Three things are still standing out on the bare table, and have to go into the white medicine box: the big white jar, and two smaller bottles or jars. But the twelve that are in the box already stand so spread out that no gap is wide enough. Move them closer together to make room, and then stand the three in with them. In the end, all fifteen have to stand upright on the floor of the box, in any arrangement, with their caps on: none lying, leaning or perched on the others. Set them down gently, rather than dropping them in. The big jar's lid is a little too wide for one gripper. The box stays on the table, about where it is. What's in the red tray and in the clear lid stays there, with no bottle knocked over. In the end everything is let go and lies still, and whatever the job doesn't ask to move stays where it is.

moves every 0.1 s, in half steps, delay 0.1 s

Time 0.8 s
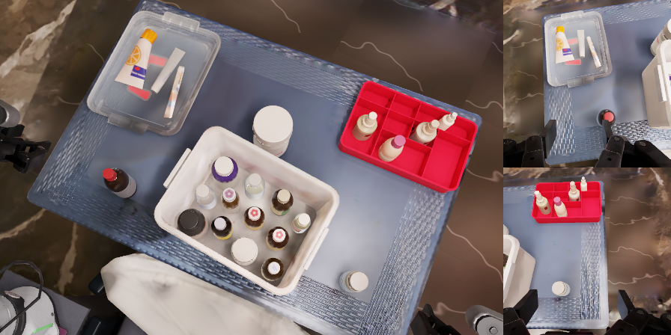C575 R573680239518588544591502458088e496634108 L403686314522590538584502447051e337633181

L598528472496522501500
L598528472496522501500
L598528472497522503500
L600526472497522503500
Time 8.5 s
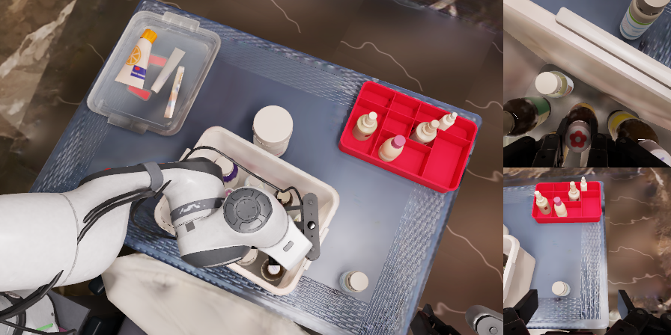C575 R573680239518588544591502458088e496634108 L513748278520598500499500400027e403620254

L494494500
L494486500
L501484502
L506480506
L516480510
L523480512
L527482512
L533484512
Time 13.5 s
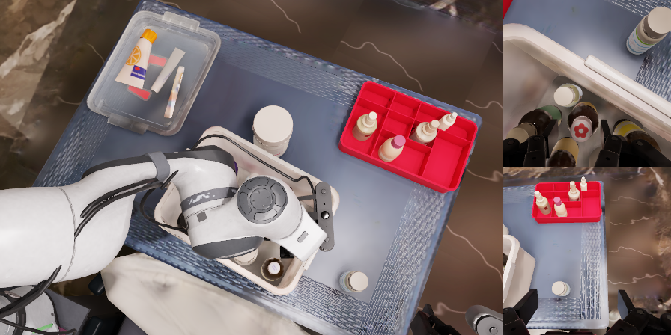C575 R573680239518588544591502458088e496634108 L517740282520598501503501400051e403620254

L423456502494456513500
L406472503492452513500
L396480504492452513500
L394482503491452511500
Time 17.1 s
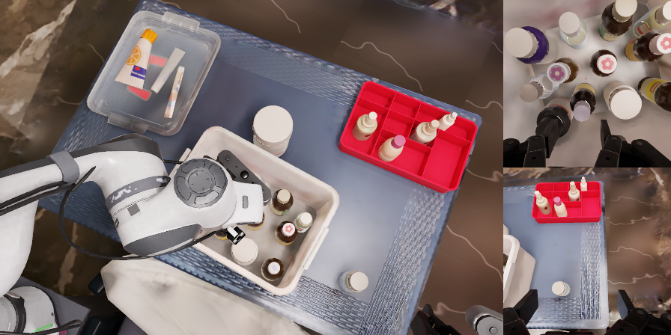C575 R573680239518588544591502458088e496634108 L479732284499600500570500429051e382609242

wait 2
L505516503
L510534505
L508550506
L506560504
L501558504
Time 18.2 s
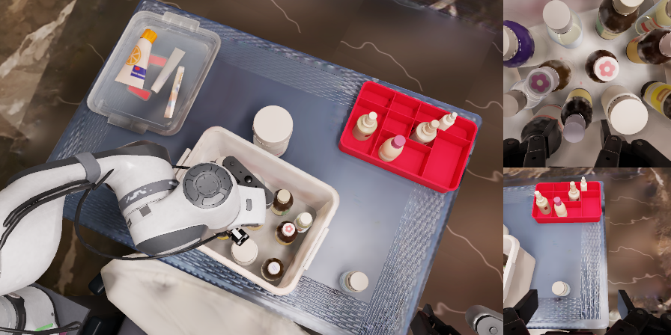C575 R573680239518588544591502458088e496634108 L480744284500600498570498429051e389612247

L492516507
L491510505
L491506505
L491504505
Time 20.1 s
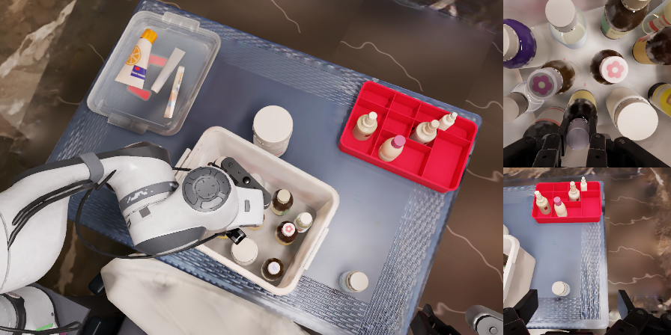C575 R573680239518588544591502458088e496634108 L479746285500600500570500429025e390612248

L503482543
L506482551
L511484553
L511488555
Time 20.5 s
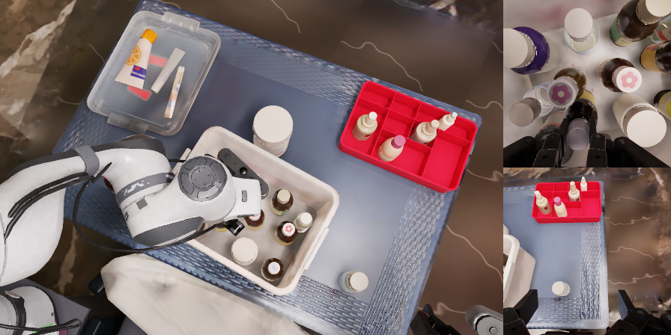C575 R573680239518588544591502458088e496634108 L478745290501600501572500431025e389612249

L515492554499506503490
L516494556499506503490
L518496555499506503490
L518496551499506503490
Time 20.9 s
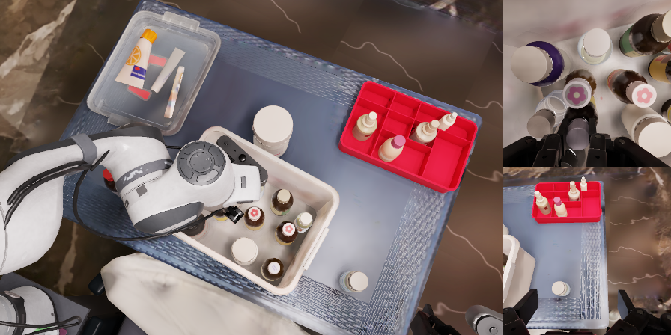C575 R573680239518588544591502458088e496634108 L478745296501600501572500431025e390612250

L519496546499506503490
L517498541499508503490
L516500537497508503490
L515502535497508503490
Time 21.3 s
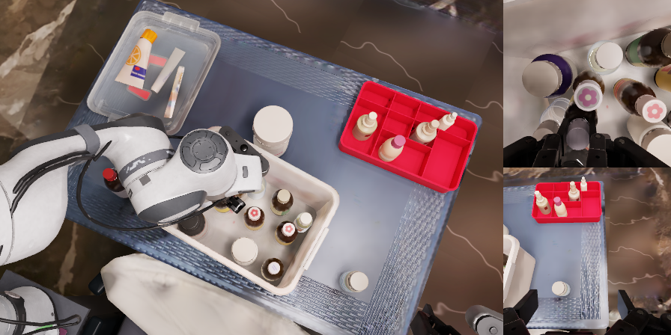C575 R573680239518588544591502458088e496634108 L479745301501600502572501431025e391613252

L514502536497506503490
L514504536499506503490
L512502530499506503490
L512500524499506503490
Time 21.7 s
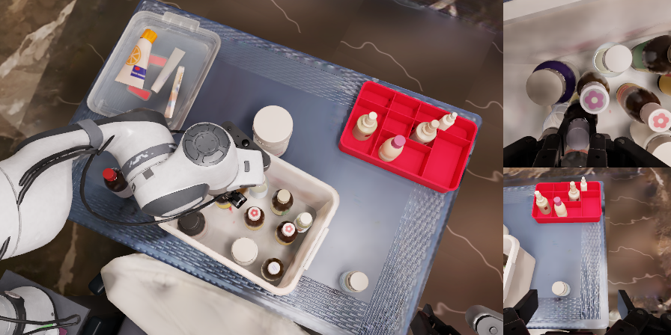C575 R573680239518588544591502458088e496634108 L480746304500600502572501431025e392614254

L511498520498506501490
L510496518498506501490
L510496518498506501490
L510496518498508501490
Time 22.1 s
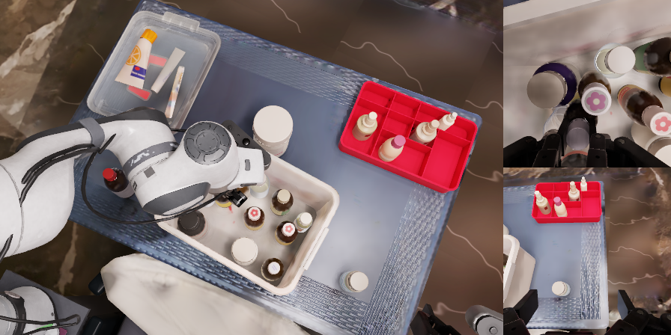C575 R573680239518588544591502458088e496634108 L480746304500600502572501431025e393615254

L509496516498506501490
L507498510
L507498502
L506500498
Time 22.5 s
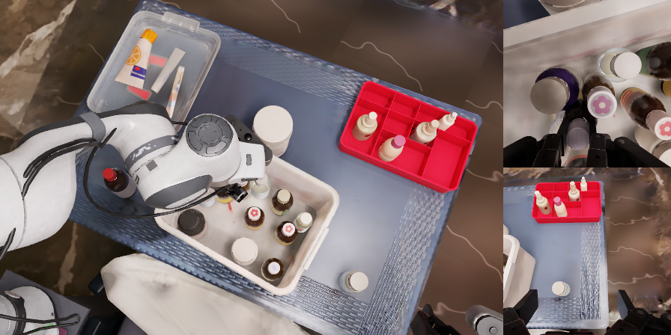C575 R573680239518588544591502458088e496634108 L480746307500600501570501429025e393615255

L504500494
L503500495
L502498493
L502498493
L502498493
L502498493
L502498493
L502498493
L501498496
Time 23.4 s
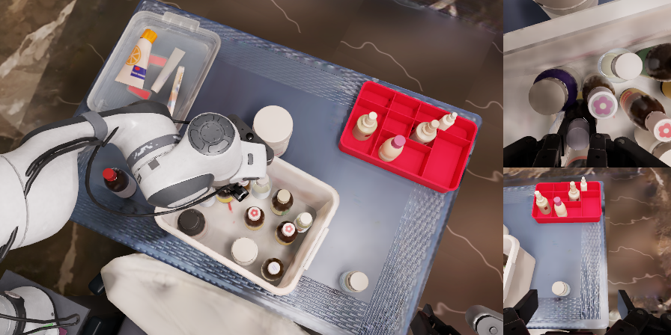C575 R573680239518588544591502458088e496634108 L481746307500600501570501428025e394615256

hold
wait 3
L498506501
L498514501
L498516501500500500524
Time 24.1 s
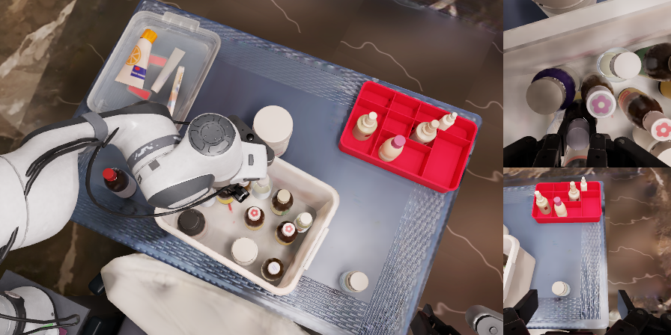C575 R573680239518588544591502458088e496634108 L481746307500600501570501429025e394615256

L498516501500500500524
L498512501500500500524
L498508501500500500515
L498498501500500500506
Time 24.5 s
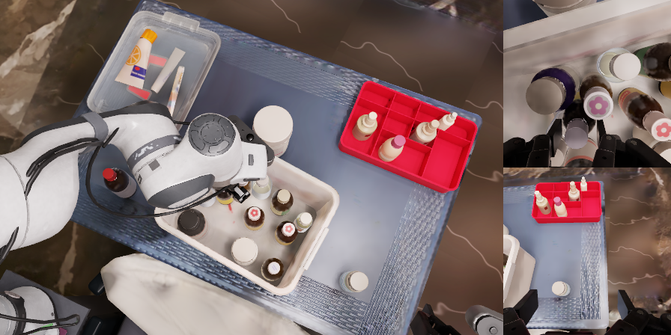C575 R573680239518588544591502458088e496634108 L481746306500600501570501429046e394615256

L498486501
L496468501
L491452499
L479426499
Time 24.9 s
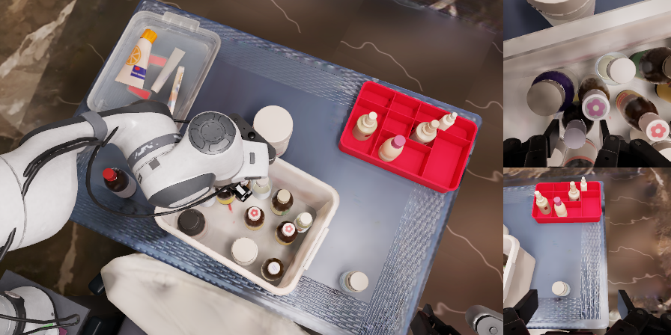C575 R573680239518588544591502458088e496634108 L482743307501600501570500429049e393615255

L468406500499498504500
L446408501
L428420504499496503500
L408444509499496503506
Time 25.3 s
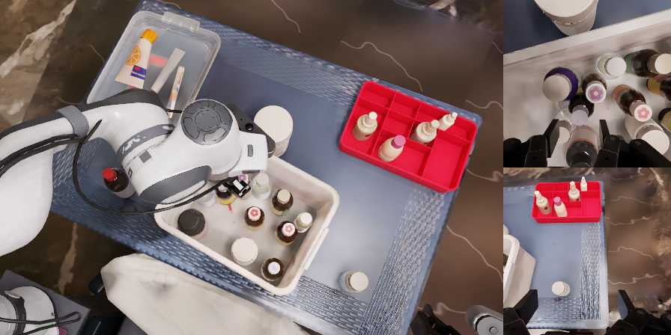C575 R573680239518588544591502458088e496634108 L481730307501600501571500430049e387612250

L392464510499496503506
L380480507
L377488504499496503500
L377496502
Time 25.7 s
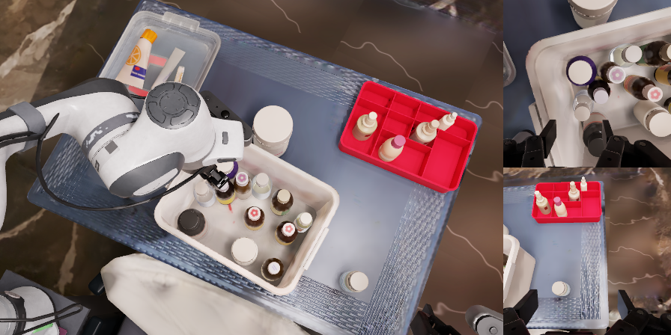C575 R573680239518588544591502458088e496634108 L470722309501600501572500431055e379609244

L377502502499496503500
L376508500
L379512501499496503500
L379514501
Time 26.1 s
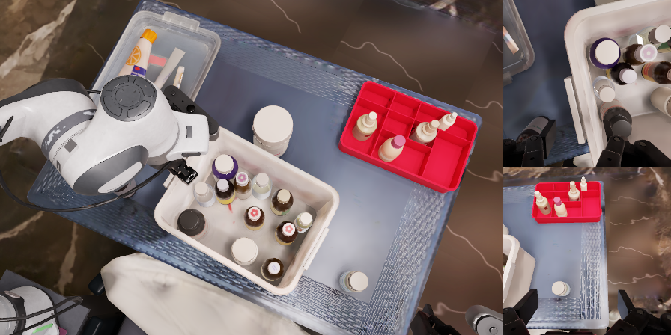C575 R573680239518588544591502458088e496634108 L455721310500600500574500432055e371607239

L380516501500496500500
L382516500500496500500
L385516501
L389516502502496499500
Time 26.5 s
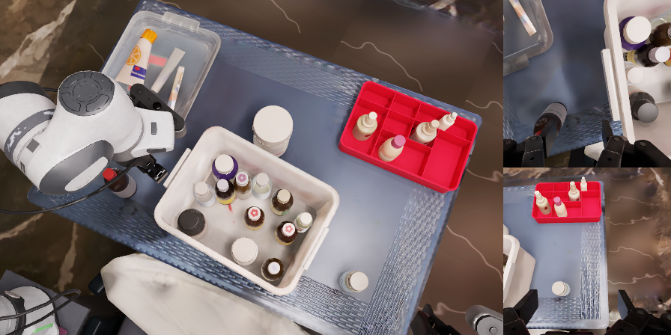C575 R573680239518588544591502458088e496634108 L440723311499600499575500434055e364606233

L398516502
L415516502
L427520502504498501500
L438524503
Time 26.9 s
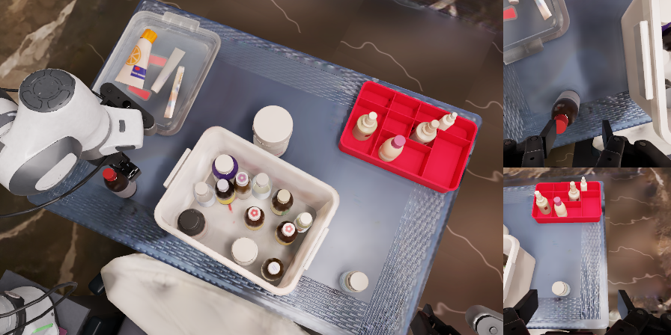C575 R573680239518588544591502458088e496634108 L428724312500600498577498436055e359607229

L445526505
L449526506
L454522507
L460518507
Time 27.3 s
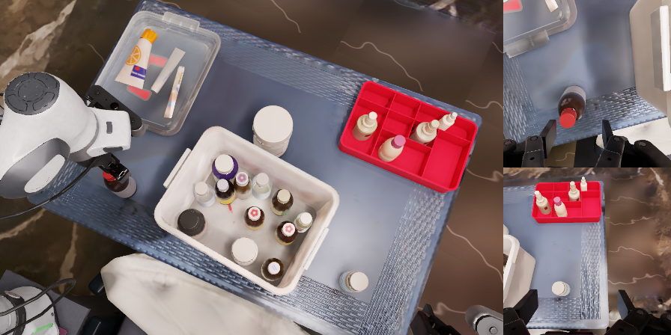C575 R573680239518588544591502458088e496634108 L423726312501600497577498437055e358607227

L465518507
L466520507505500503500
L465524507
L465524507
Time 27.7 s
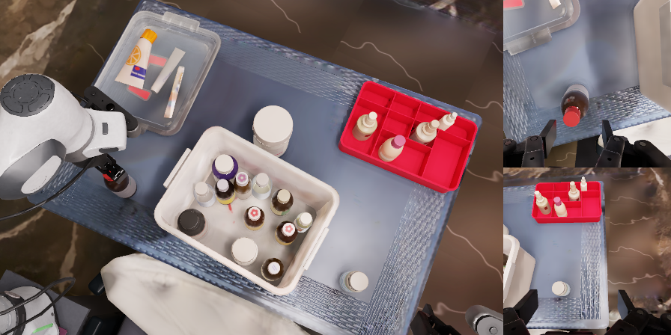C575 R573680239518588544591502458088e496634108 L421727312501600498577498437055e357607227

L469522508
L473516507
L475514508
L477512507
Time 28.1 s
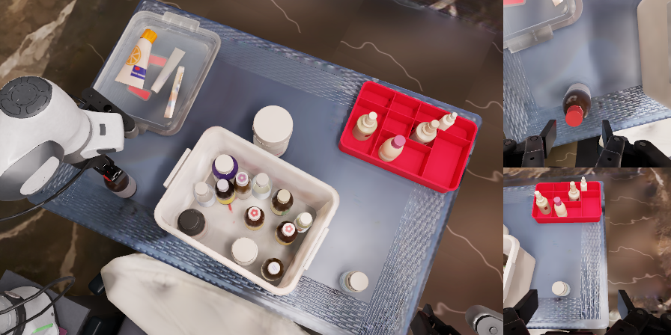C575 R573680239518588544591502458088e496634108 L420729312501600498578498437055e357607227

L477512507
L480510504
L486506502
L494502500
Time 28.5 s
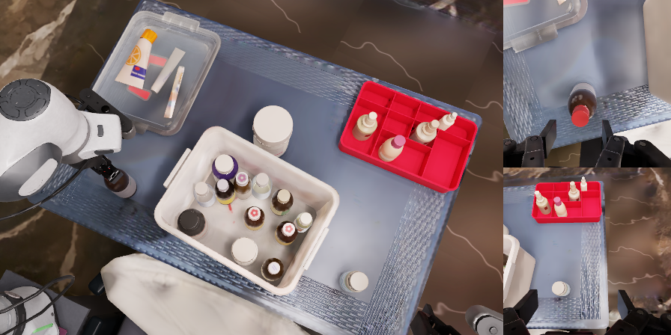C575 R573680239518588544591502458088e496634108 L418730313500600499577500437055e357607227

hold
hold
hold
hold
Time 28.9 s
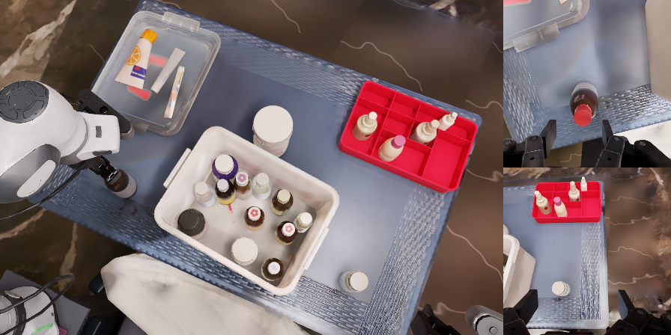C575 R573680239518588544591502458088e496634108 L417730313500600500577500437055e357607226

hold
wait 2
L503522501
L507544502
L507558502
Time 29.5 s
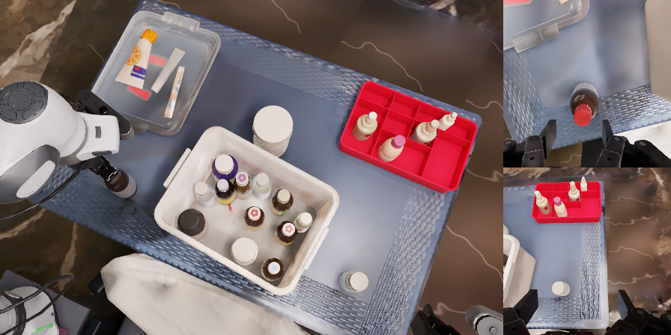C575 R573680239518588544591502458088e496634108 L417731313500600500577500437055e357607227

L505564503
L505558503
L505550503
L505538503
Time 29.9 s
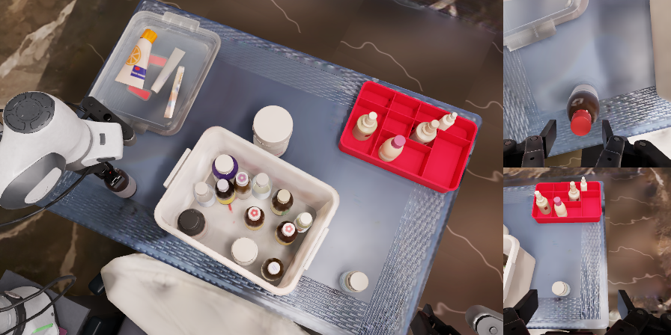C575 R573680239518588544591502458088e496634108 L417738312500600500577500436055e359607230

L505530503
L505522503
L505518503
L505514503
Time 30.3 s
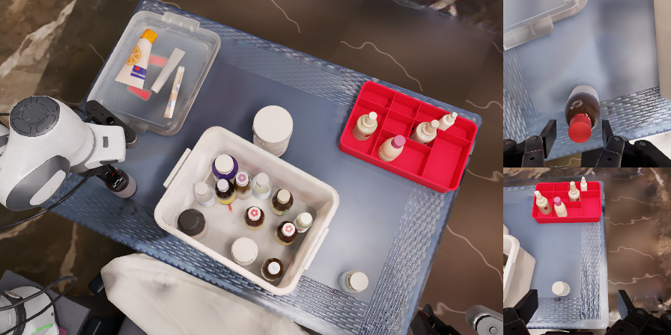C575 R573680239518588544591502458088e496634108 L417741312500600500577500436055e361607232

L505512503
L505510503498500501460
L505508503498500501460
L505508503498500501460
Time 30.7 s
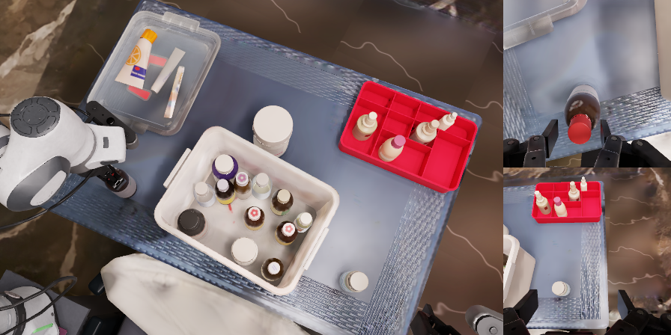C575 R573680239518588544591502458088e496634108 L417742312500600500577500436046e361606233

L505504503498500501460
L506502504499500498469
L505500503499500498475
L505500503499500498475
